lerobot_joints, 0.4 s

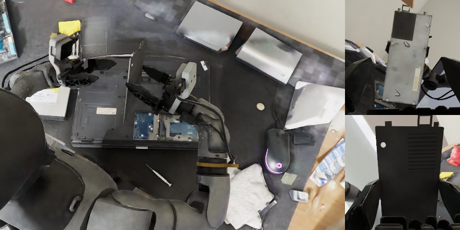R joints -26 -42 14 -4 73 31 56, 262 -28 188, 9 98 14, 86 -1 -51, 69. L joints -8 38 -2 -9 -77 33 -54, 253 58 166, 31 -88 35, -78 -3 63, 81. Camera 49 -197 765, 27 12 -95, 40 -92 0
{"right_j1.pos": -25.7, "right_j2.pos": -41.6, "right_j3.pos": 14.0, "right_j4.pos": -4.5, "right_j5.pos": 72.8, "right_j6.pos": 30.9, "right_j7.pos": 56.2, "right_grip.pos": 84, "left_j1.pos": -8.3, "left_j2.pos": 37.8, "left_j3.pos": -2.5, "left_j4.pos": -9.3, "left_j5.pos": -77.0, "left_j6.pos": 33.2, "left_j7.pos": -53.7, "left_grip.pos": 98}

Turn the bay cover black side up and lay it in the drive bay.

{"right_j1.pos": -34.6, "right_j2.pos": -52.2, "right_j3.pos": 17.5, "right_j4.pos": -2.5, "right_j5.pos": 63.2, "right_j6.pos": 33.9, "right_j7.pos": 66.8, "right_grip.pos": 71, "left_j1.pos": -7.5, "left_j2.pos": 39.5, "left_j3.pos": -1.1, "left_j4.pos": -7.8, "left_j5.pos": -77.3, "left_j6.pos": 33.3, "left_j7.pos": -56.0, "left_grip.pos": 100}
